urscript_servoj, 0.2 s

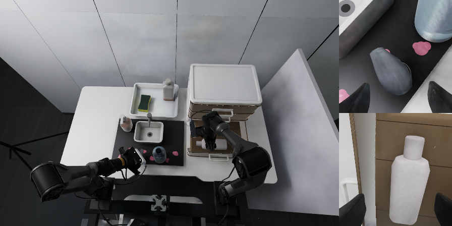R joints 24 95 -55 -7 64 -68, 234 -224 114, -10 -12 -99, 99 8 -11, 76. L joints -46 74 -4 2 -10 1, 145 146 56, 38 -43 -82, -77 -64 -3, 63. Camera -86 -45 1047, 46 3 -89, 4 -100 -1
servoj([0.4167, 1.6518, -0.9539, -0.1137, 1.1140, -1.1818]) # right
rq_move(60) # right
servoj([-0.8079, 1.2943, -0.0730, 0.0342, -0.1789, 0.0241]) # left
rq_move(94) # left

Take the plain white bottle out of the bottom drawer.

servoj([0.4286, 1.7112, -1.0133, -0.1069, 1.1601, -1.1766]) # right
rq_move(57) # right
rq_move(91) # left
